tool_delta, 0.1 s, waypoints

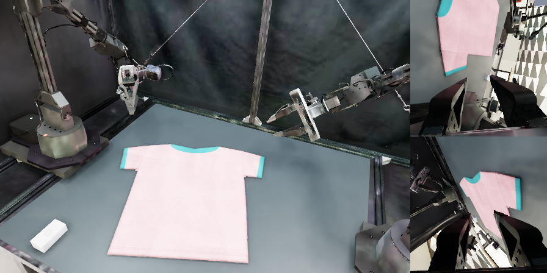R 207 461 707, -83 54 12, 46 79 -40, 38. L -225 456 798, 30 54 -78, 17 -84 -52, 38. Camera 588, 1 57 82, 100 -2 0

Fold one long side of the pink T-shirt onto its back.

R495498502499500500495 L499499503501501501499
